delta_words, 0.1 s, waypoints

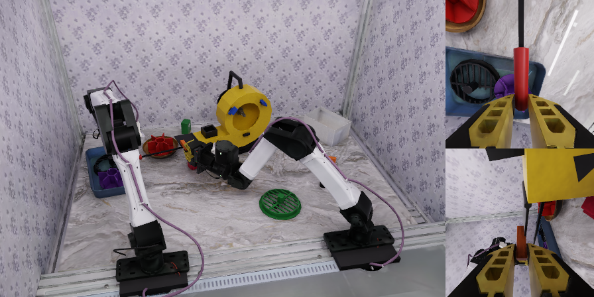R -127 812 1132, -74 -3 67, -9 99 -5, 14. L -345 828 1083, 17 98 3, 45 -5 -89, 18. Camera 941, 0 58 81, 100 0 0

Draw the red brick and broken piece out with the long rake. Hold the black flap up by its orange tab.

R right 1 up 1 away 2 tipaway 0 close 14 L right 21 up 14 away 10 tipaway 0 close 18
